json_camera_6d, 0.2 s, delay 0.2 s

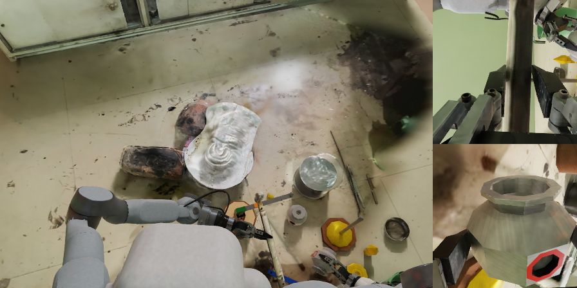R 410 447 1342, -51 -25 82, -51 -68 -53, 90. L 177 316 1190, 95 28 -13, -1 45 89, 26. Camera 1476, 2 -45 -89
{"right": {"position": [0.410, 0.447, 1.342], "rotation": [-0.689, 0.690, -0.220, -0.512, -0.679, -0.526], "gripper": 0.090}, "left": {"position": [0.177, 0.316, 1.190], "rotation": [-0.309, 0.847, -0.432, -0.015, 0.450, 0.893], "gripper": 0.026}}

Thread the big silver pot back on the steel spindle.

{"right": {"position": [0.382, 0.335, 1.345], "rotation": [-0.836, 0.525, -0.160, -0.471, -0.836, -0.282], "gripper": 0.049}, "left": {"position": [0.177, 0.316, 1.190], "rotation": [-0.308, 0.847, -0.433, -0.017, 0.450, 0.893], "gripper": 0.000}}
